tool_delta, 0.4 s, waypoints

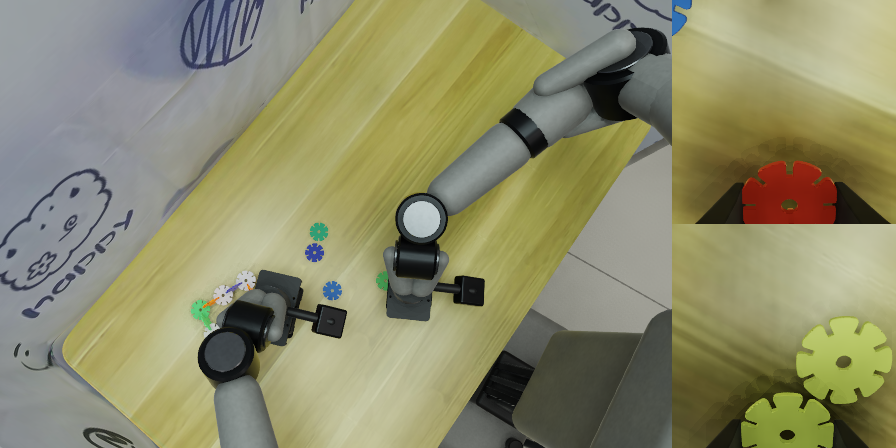R 125 853 54, 10 100 -2, -11 -1 -99, 32. L -81 839 21, 11 99 -2, -23 1 -97, 31. Camera 875, 0 98 19, 100 0 0

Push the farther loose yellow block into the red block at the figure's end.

R514475455497514554496 L516475434548503493469
